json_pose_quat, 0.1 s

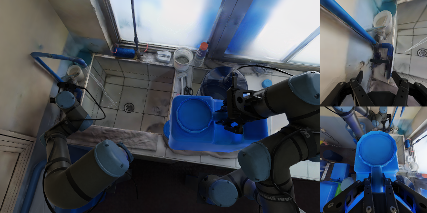R 264 -193 544, -3 42 -91, 100 7 0, 33. L 367 554 135, 21 42 -88, 10 -91 -41, 88. Camera 69 -9 1245, 29 3 -96, 11 -99 0
{"right": {"position": [0.264, -0.193, 0.544], "rotation": [0.156, -0.666, -0.714, -0.147], "gripper": 0.033}, "left": {"position": [0.367, 0.554, 0.135], "rotation": [0.213, -0.970, -0.028, -0.116], "gripper": 0.088}}

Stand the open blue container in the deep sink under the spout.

{"right": {"position": [0.267, -0.138, 0.580], "rotation": [0.154, -0.674, -0.707, -0.149], "gripper": 0.000}, "left": {"gripper": 0.087}}
